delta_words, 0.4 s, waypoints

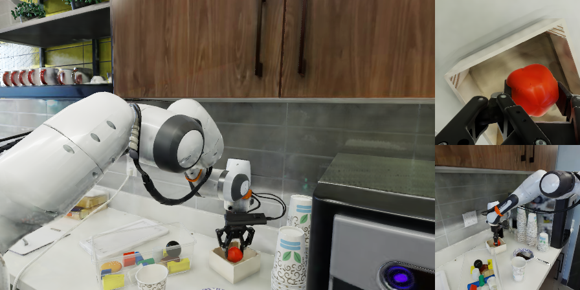R 73 497 886, 0 100 -3, -98 -1 -22, 52. Camera 559, 0 12 99, 100 -3 0

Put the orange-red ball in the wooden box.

R right 4 down 20 away 8 tipaway 1 tipright 1 close 40
